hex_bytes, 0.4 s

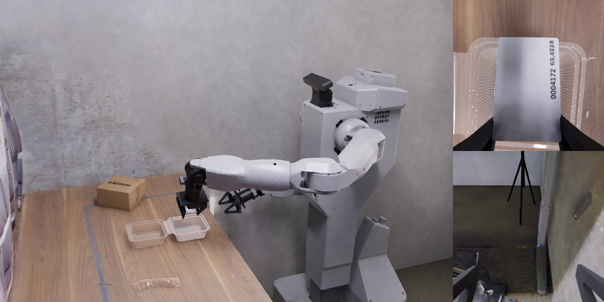R -13 1061 2112, -88 35 -31, -33 0 94, 89. L -133 824 1584, -13 93 34, 94 0 35, 53. Base. Camera 915, 0 34 94, 100 0 0

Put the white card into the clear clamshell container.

80080080080080080002D79581B7998017DF853780800800800
